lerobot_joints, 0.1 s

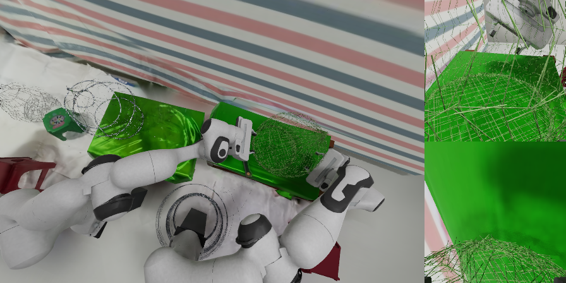R joints -45 67 -1 -51 49 107 67, 638 -732 109, 48 53 -70, -86 11 -51, 78. L joints -42 69 -11 -49 -56 156 126, 604 -402 165, 17 -81 -56, -98 -21 -1, 77. Camera 384 -265 900, 20 7 -98, 36 -93 0
{"right_j1.pos": -44.7, "right_j2.pos": 66.8, "right_j3.pos": -1.1, "right_j4.pos": -50.8, "right_j5.pos": 49.2, "right_j6.pos": 106.8, "right_j7.pos": 67.4, "right_grip.pos": 100, "left_j1.pos": -42.2, "left_j2.pos": 69.3, "left_j3.pos": -10.7, "left_j4.pos": -48.7, "left_j5.pos": -55.6, "left_j6.pos": 156.0, "left_j7.pos": 126.0, "left_grip.pos": 98}

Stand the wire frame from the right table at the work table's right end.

{"right_j1.pos": -44.4, "right_j2.pos": 61.0, "right_j3.pos": -1.0, "right_j4.pos": -56.4, "right_j5.pos": 49.5, "right_j6.pos": 105.2, "right_j7.pos": 67.4, "right_grip.pos": 100, "left_j1.pos": -42.1, "left_j2.pos": 65.4, "left_j3.pos": -9.8, "left_j4.pos": -52.5, "left_j5.pos": -54.6, "left_j6.pos": 155.0, "left_j7.pos": 124.2, "left_grip.pos": 100}
